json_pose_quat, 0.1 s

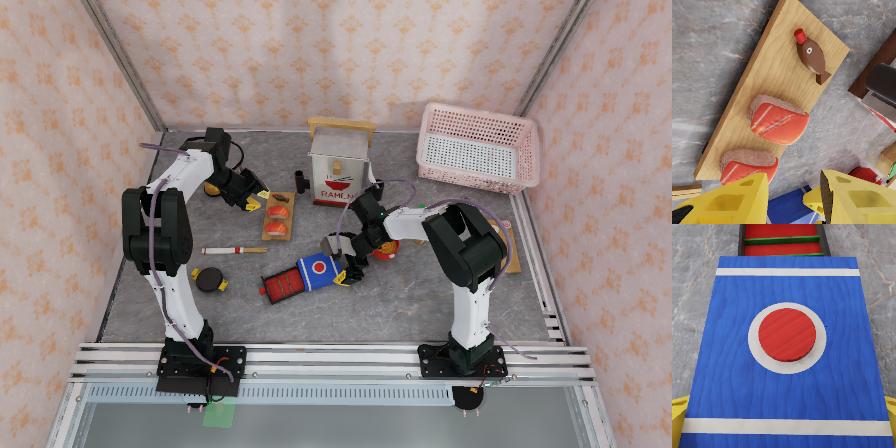R 240 2 27, -26 72 -64, 94 33 0, 78. L 402 197 99, 11 -52 -85, 51 -70 50, 26. Camera -165 -1 939, 50 -1 -86, 0 -100 1
{"right": {"position": [0.240, 0.002, 0.027], "rotation": [0.346, -0.523, -0.740, -0.243], "gripper": 0.078}, "left": {"position": [0.402, 0.197, 0.099], "rotation": [0.277, 0.921, 0.272, -0.023], "gripper": 0.026}}

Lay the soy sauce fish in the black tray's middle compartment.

{"right": {"rotation": [0.345, -0.523, -0.740, -0.243], "gripper": 0.069}, "left": {"position": [0.417, 0.199, 0.085], "rotation": [0.232, 0.887, 0.388, -0.094], "gripper": 0.027}}
